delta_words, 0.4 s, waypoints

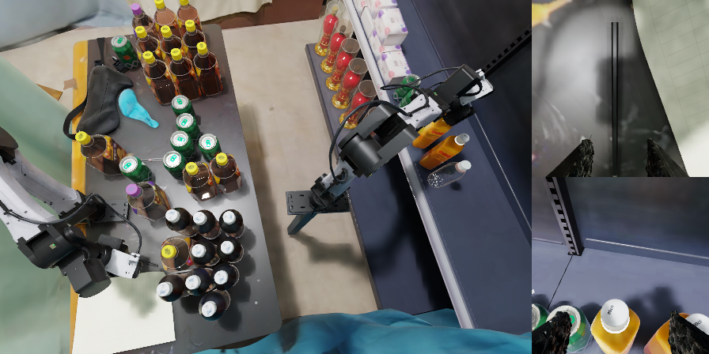R 609 684 468, 81 50 30, 35 -1 -93, 62. L -375 817 27, 12 99 -6, -25 -3 -97, 35. Camera 896, 3 95 32, 100 -4 0

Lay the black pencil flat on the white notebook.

R left 2 down 1 tipaway 0 open 1 L left 2 down 27 away 5 tipaway 2 close 1
